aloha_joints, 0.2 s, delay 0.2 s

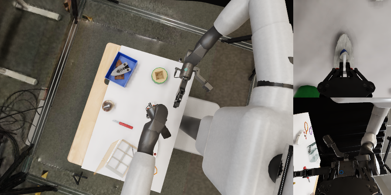R joints 60 74 -124 -106 -64 -18 -64, 196 -102 243, 10 99 11, 2 -12 99, 35. L joints -81 5 119 -91 37 -39 -52, 282 -35 60, 1 0 -100, 74 67 0, 7. Camera 325 -62 927, 2 -6 -100, -97 -25 -1
[-1.418, 0.080, 2.085, -1.583, 0.654, -0.682, -0.904, 0.10, 1.040, 1.292, -2.157, -1.854, -1.112, -0.307, -1.125, 0.49]

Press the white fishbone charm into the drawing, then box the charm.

[-1.364, 0.099, 2.054, -1.572, 0.689, -0.698, -0.929, 0.00, 1.040, 1.292, -2.157, -1.854, -1.112, -0.307, -1.125, 0.50]
